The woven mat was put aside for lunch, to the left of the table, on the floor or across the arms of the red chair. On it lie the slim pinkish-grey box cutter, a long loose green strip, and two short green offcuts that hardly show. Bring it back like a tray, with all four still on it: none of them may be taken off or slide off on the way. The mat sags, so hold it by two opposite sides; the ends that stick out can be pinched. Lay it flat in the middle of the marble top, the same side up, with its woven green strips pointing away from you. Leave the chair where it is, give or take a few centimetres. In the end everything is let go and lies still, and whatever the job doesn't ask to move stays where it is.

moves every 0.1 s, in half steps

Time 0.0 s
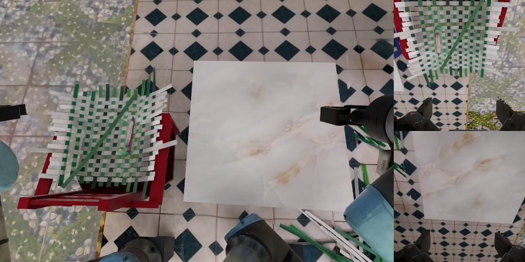C571 R571622303503587549400503501088 L385620307501587550400499503087

R482506502500500500460 L490508501500500500460
R463514504500500500460 L480518503500500500460
R424528507500504500460 L461538503499496498460
R400538510498506501470 L448550503497494497469
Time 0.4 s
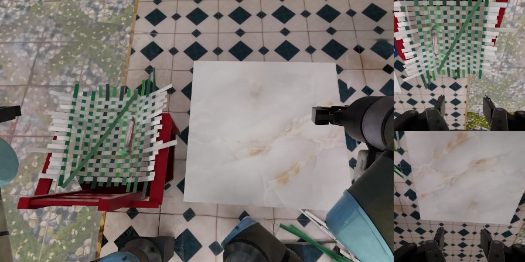C571 R562625304503587548400502502050 L380625308501587550400499502050

R369550512497514503487 L432564504494486496483
R362556515497520503493 L426570506493480492494
R353562514496530506500 L422578507490468489500
R353564516494536506500 L422578505487462487500
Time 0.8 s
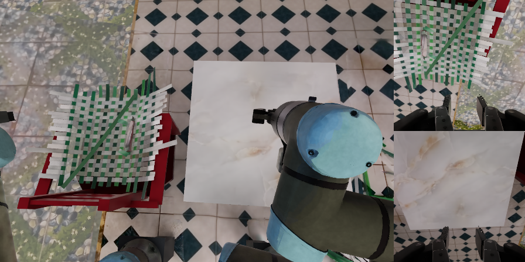C571 R536636306508589545401500516040 L366638309498589545401505487039

R353566514491546510500 L422582505484454484500
R355568515491550511500 L421584503481448481500
R361566513491558511500 L425584504478440478500
R365568514489562512500 L427582503478436478500
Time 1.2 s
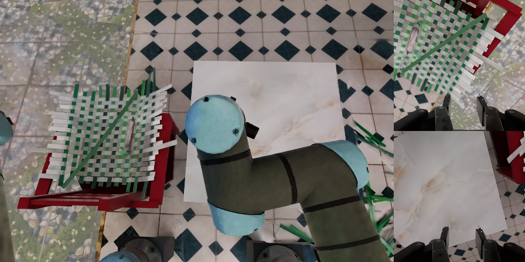C571 R510648309515592536413495548040 L352653310496595532413512453039

R375568512487566513500 L434580503478432478500
R384568512487566513500 L438578504477432476500
R393566509489566512500 L444576504475432477500
R399564509489564512500 L448574503475434477500
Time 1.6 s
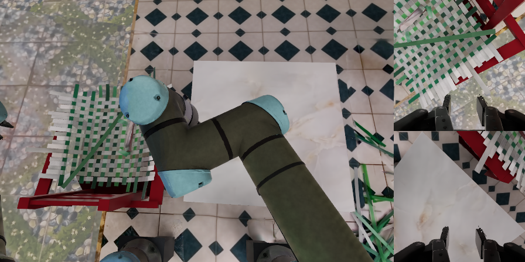C571 R488661311520596521441494580040 L341668310500599516443514419039

R408568508488564515500 L452576501475434477500
R410570507488564515500 L452578501477432476500
R411582507487566513500 L454590503477432476500
R411590507489564512500 L456598502477434476500
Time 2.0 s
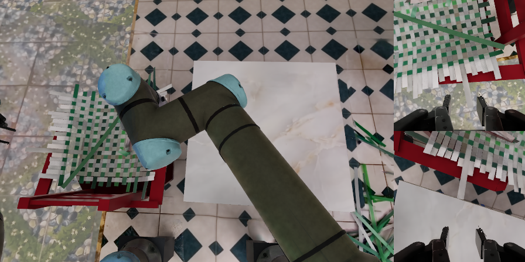C571 R472674312517598506479498598040 L333683311511599504484505401039

R430596507491546510500 L466602501484454482500
R445594506496528506500 L473600501490472491500
R472574503499510503500 L486576503497490497500
R485556501 L494556500
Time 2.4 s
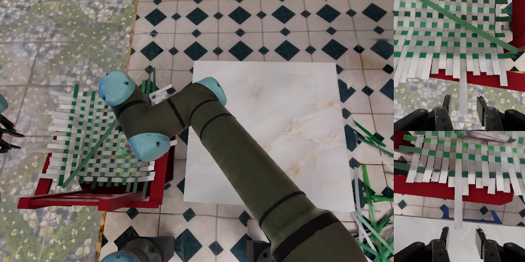C571 R463690313514599500497500600040 L328700311517599500502500400039

R498526501 L500524500
R498512501 L500512500
hold
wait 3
R497512499 L499512498
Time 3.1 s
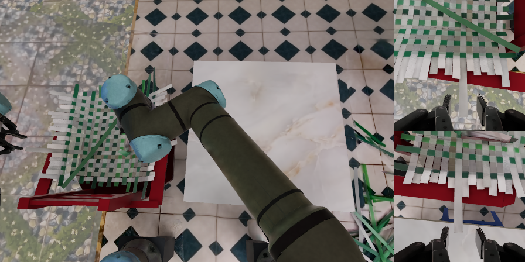C571 R463692313514599500496500600040 L328702311517598500502500400039

R497522499 L501526496
R497550497 L504558492
R496568495 L504580492
R496580495 L504586494500502500500
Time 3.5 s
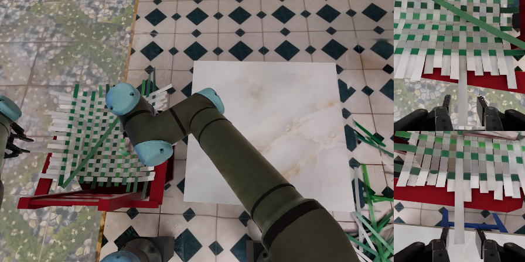C571 R462702312514599500496500600040 L328713310517599500502500400039

R497574499 L503580495
R500562500 L501564497
R500552500 L501556497
R500536500 L500536500
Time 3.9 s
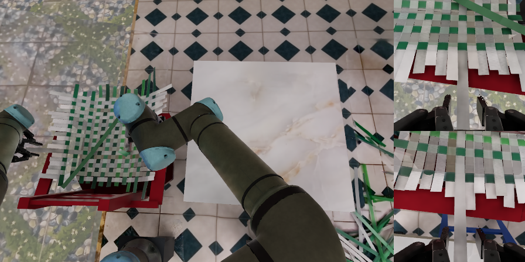C571 R462713312514599500496500600040 L329724310517599500501500400039

R500526500 L501526497
R500512500 L500512500
R500504500 L501506497
hold
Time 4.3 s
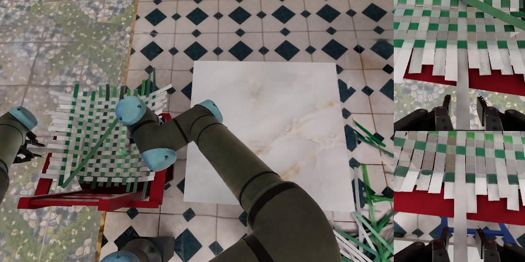C571 R462715312514599500496500600040 L329727310517599500501500400039

hold
hold
R500498500500500500460 L500498500500500500461
R500498500500500500460 L500498500500500500461
R500498500500500500461 L500498500500500500463
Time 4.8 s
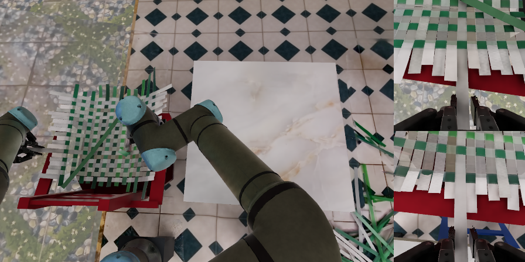C571 R462715312514599500496500600018 L329727309517598500501500400019

R500498500500500500478 L500498500500500500478
R500498500500500500486 L500498500500500500485
R500498500500500500486 L500498500500500500485
R500498500500500500486 L500498500500500500485
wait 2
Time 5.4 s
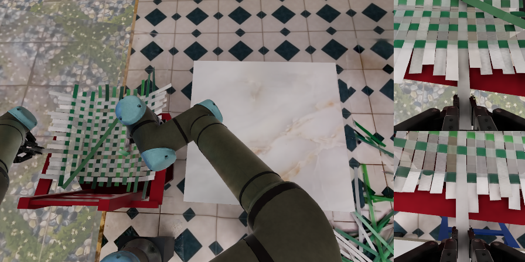C571 R462715312514599500496500600015 L329726309517598500501500400015

R501488502 L499488503
R501476502 L499478503
R502456506499500503490 L500454506
R506444511500500506490 L501440510499500498490
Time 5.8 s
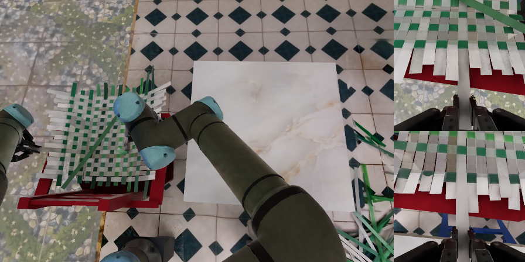C571 R462710312513599500496501600015 L329721310517598500501500400015

R518446521501500515490 L503432522500500494490
R526454527501500521490 L508436529499500490490
R547472533499498530490 L524446534499500485490
R560484533499498534490 L537454534499500485490
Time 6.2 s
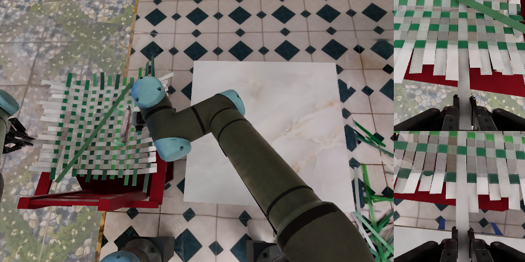C571 R468702317498600500496500600015 L331710315524597499501499400015

R591498531499500536490 L567466530499500484490
R608504525499500536490 L589468527499500485490
R632506517500500532490 L620476519497500486490
R640506510500500525490 L635480512499502490490
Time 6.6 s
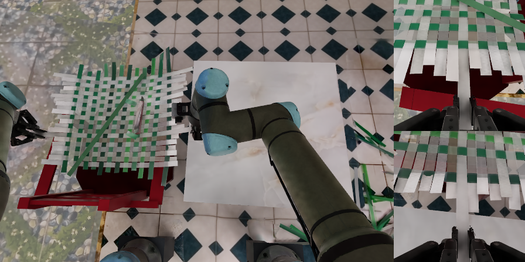C571 R488702321476597500496499600015 L348704319533594498501498400015

R650502500501502515490 L645486504499502492490
R651498496499502509490 L648486501
R650494489 L649490496
R650492488 L650490494
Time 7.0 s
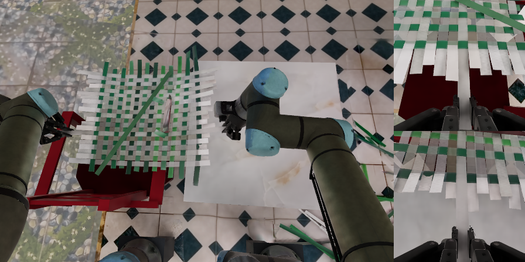C571 R516701321471596500496499600015 L375702319535594498500498400015

R649494486 L649494490
R651498485 L650494489
R650502481 L650498488
R651504479 L650500488
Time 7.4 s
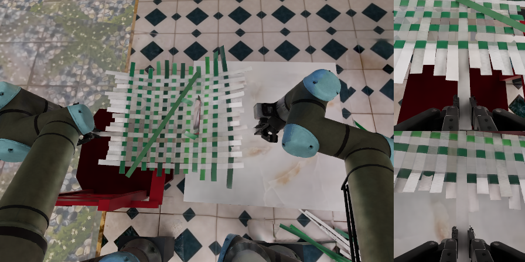C571 R543701318471596500497499600015 L403701317535594498500498400015

R649506479 L647506486
R649508479500502500490 L649506486500502500490
R650510481 L649510486
R649512479 L650512483
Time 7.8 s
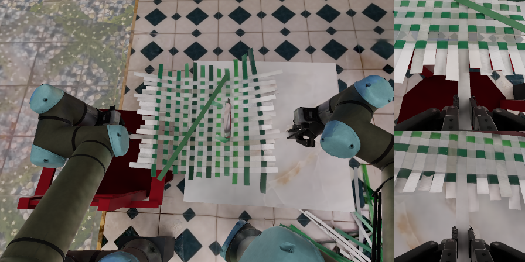C571 R571702315471596500497499600015 L431702315535594498499498400015

R649518479 L648518482
R649520479 L648518482
R647528480 L645524485
R645532479 L642530484500502500490
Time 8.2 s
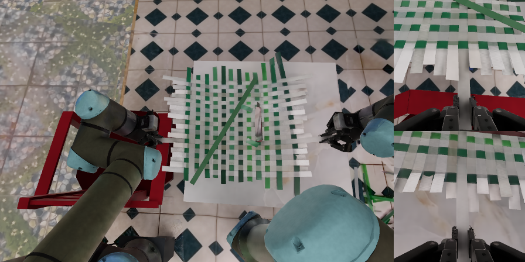C571 R598706311471596500497499600015 L458706312535594498499498400015

R628542480500502500490 L628540484
R617546484 L616546486
R589556489 L587556490
R571562493 L569562492
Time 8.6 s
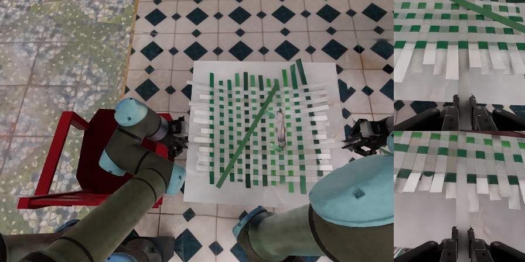C571 R618714308471596501498499600015 L478714310536593498498498400015

R541562497 L537564496
R525558500 L523560499
R511544501 L506546500
R504534499 L504534499
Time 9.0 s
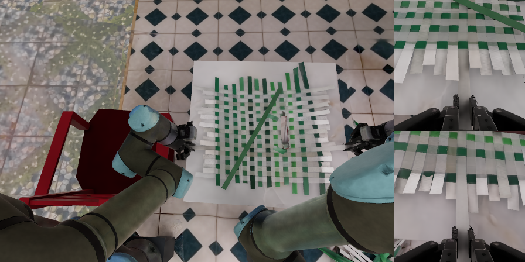C571 R622723309471596501498498600015 L482723310535593498498498400015

R501518497 L502516499
R499510496 L501508497
R499504496
R497504497
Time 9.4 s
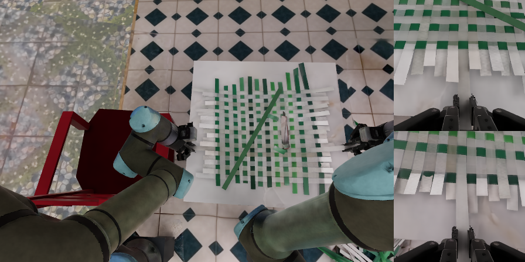C571 R623725309471596501498499600015 L482725310535594498498498400015

R497504499
R497504499
R499504498
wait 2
R497500499498500501526 L500500500500500500524
R499500498498500501526 L500498500500500500524
R502492499498500501526 L498492501500500500524
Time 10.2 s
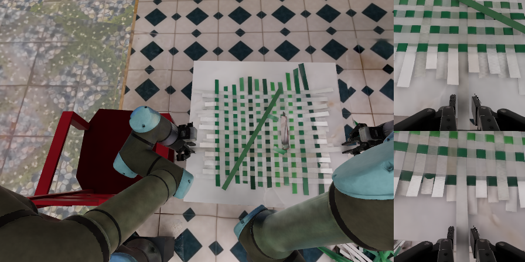C571 R622725308471596500498499600032 L482725310535594498498498400030

R506486500500500500515 L494486500500500500515
R513462500 L486464503
R518442498 L478444503
R525420500 L472422503
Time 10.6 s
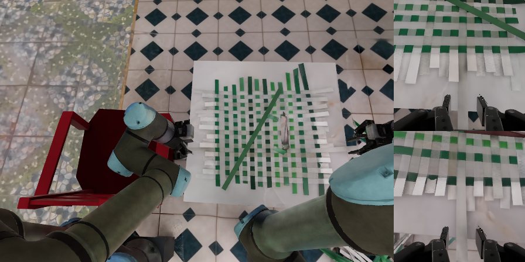C571 R624717308470595500498499600040 L479717310535594498498498400039

R527412499 L467416503
R527416499 L469420502
R523426499 L473430503
R516448499 L482452502
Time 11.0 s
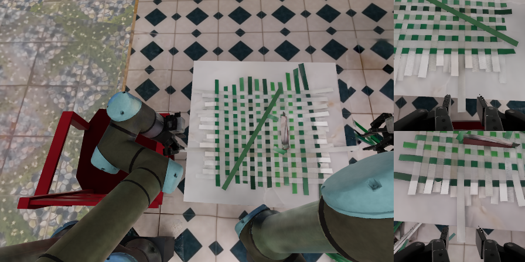C571 R629703308470595500498499600040 L474704310535594498498498400039

R513462500 L486464503
R506482498 L492484501
R504490499 L496492501
hold
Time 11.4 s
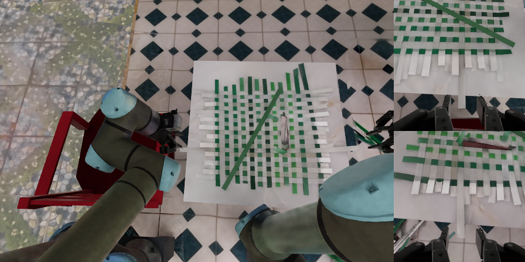C571 R630700308470596500498499600040 L473700310535594498498498400039

hold
hold
hold
hold
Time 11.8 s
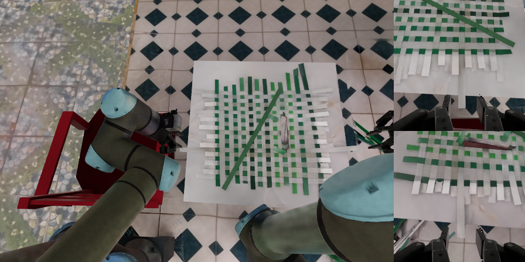C571 R630700308470596500498499600040 L473700310535594498498498400039

hold
hold
hold
hold
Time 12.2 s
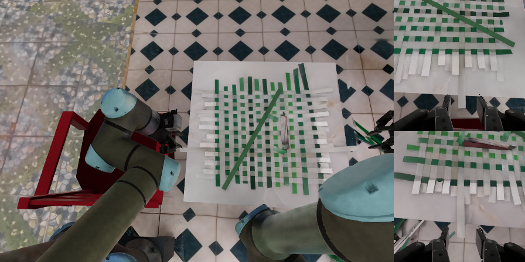C571 R630700308471596500498499600040 L473700310535594498498498400039

hold
hold
hold
hold
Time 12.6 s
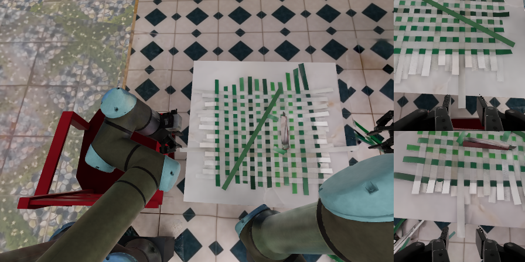C571 R630700308471596500498499600040 L473700310535594498498498400039

done
